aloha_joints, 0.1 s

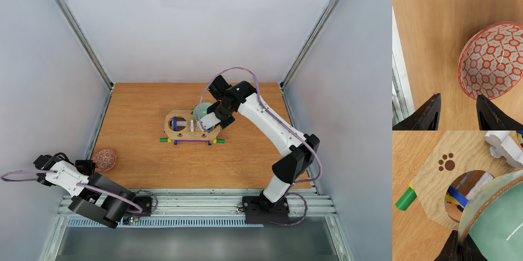R joints 37 101 104 -77 -1 -93, 305 -77 232, 22 19 -96, 74 61 29, 4. L joints 65 63 42 -61 18 -27, 125 450 104, 33 0 -94, 94 0 33, 35. Camera -107 4 858, 51 0 -86, 0 -100 0
[1.133, 1.091, 0.730, -1.058, 0.311, -0.469, 0.37, 0.646, 1.755, 1.821, -1.341, -0.013, -1.623, 0.04]

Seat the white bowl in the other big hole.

[1.133, 1.091, 0.730, -1.058, 0.311, -0.469, 0.37, 0.632, 1.741, 1.783, -1.339, -0.002, -1.645, 0.00]
